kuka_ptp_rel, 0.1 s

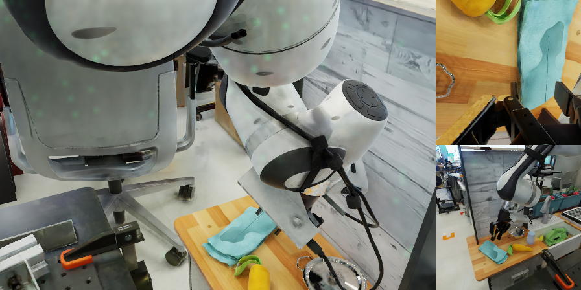R joints -15 68 29 -93 -2 153 -23, 613 214 56, -7 44 -89, -37 82 44, 43. Camera 273 -305 590, 35 78 -52, 91 -41 0

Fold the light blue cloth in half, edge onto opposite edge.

PTP_REL {A1 3.03, A2 -4.51, A3 -2.37, A4 -3.91, A5 -1.07, A6 1.76, A7 3.57}
GRIP(82.9)
